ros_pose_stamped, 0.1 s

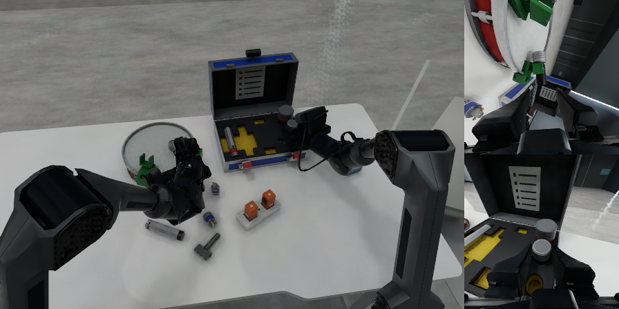R 542 -241 69, 87 35 -35, 37 -93 -2, 32. L 424 47 121, 94 -7 -35, 35 30 89, 47. Camera -107 13 723, 65 -8 -76, -10 -99 2
right_pose: {position: {x: 0.5421, y: -0.2410, z: 0.0688}, orientation: {x: -0.807, y: -0.150, z: -0.560, w: 0.114}}
right_gripper: {position: 0.0317}
left_pose: {position: {x: 0.4243, y: 0.0474, z: 0.1213}, orientation: {x: 0.503, y: 0.648, z: 0.315, w: 0.477}}
left_gripper: {position: 0.0470}

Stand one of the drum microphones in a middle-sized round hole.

right_pose: {position: {x: 0.5426, y: -0.2412, z: 0.0661}, orientation: {x: -0.808, y: -0.151, z: -0.558, w: 0.110}}
right_gripper: {position: 0.0000}
left_pose: {position: {x: 0.4242, y: 0.0473, z: 0.1211}, orientation: {x: 0.503, y: 0.649, z: 0.314, w: 0.476}}
left_gripper: {position: 0.0477}
